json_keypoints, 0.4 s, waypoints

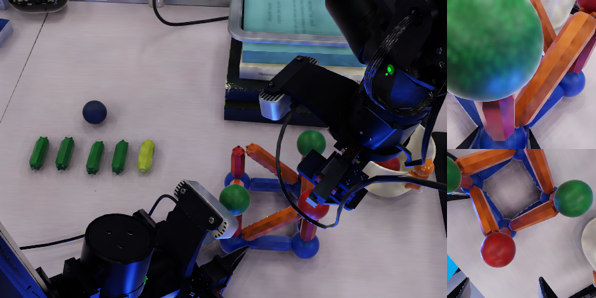R 310 -106 149, 12 18 -98, 84 -54 0, 49. L 303 0 20, 67 -64 -37, -70 -72 0, 34. Camera -41 -26 609, 63 6 -77, 10 -100 0
{"right": {"points": [295.1, -127.9, 265.7, 280.8, -87.2, 148.6, 338.7, -124.3, 148.9]}, "left": {"points": [223.0, 77.4, 64.4, 284.5, -19.2, 19.6, 321.9, 19.3, 19.8]}}

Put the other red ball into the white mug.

{"right": {"points": [288.2, -123.5, 259.4, 270.6, -81.9, 142.9, 331.5, -115.2, 142.5]}, "left": {"points": [223.3, 77.7, 65.1, 296.4, -6.5, 19.7, 310.3, 7.9, 19.7]}}
